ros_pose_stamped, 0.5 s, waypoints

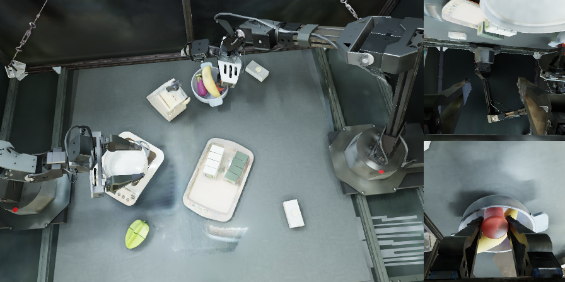R 283 -85 62, 1 27 -96, -99 16 4, 29. L 11 146 169, 7 -95 -30, 99 10 -7, 62. Camera -224 -15 849, 37 -2 -93, -10 -100 -1
right_pose: {position: {x: 0.2833, y: -0.0845, z: 0.0617}, orientation: {x: -0.642, y: 0.755, z: 0.101, w: 0.092}}
right_gripper: {position: 0.0290}
left_pose: {position: {x: 0.0108, y: 0.1464, z: 0.1687}, orientation: {x: 0.525, y: 0.612, z: -0.418, w: 0.419}}
left_gripper: {position: 0.0617}

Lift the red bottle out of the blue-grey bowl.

right_pose: {position: {x: 0.2837, y: -0.0884, z: 0.1162}, orientation: {x: -0.636, y: 0.758, z: 0.104, w: 0.102}}
right_gripper: {position: 0.0000}
left_pose: {position: {x: 0.0110, y: 0.1454, z: 0.1691}, orientation: {x: 0.519, y: 0.617, z: -0.421, w: 0.415}}
